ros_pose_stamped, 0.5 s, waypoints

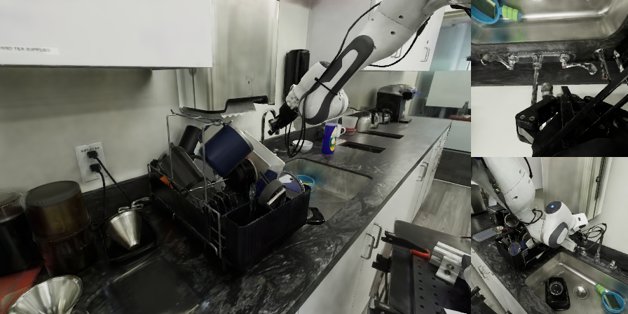R 673 -295 210, 64 -19 -74, 29 96 0, 0. Camera 251 562 442, 55 -77 -34, -82 -58 -1
pose: {position: {x: 0.6726, y: -0.2952, z: 0.2105}, orientation: {x: 0.135, y: 0.923, z: -0.053, w: 0.357}}
gripper: {position: 0.0004}

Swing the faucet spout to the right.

pose: {position: {x: 0.6703, y: -0.2931, z: 0.2109}, orientation: {x: 0.135, y: 0.923, z: -0.053, w: 0.356}}
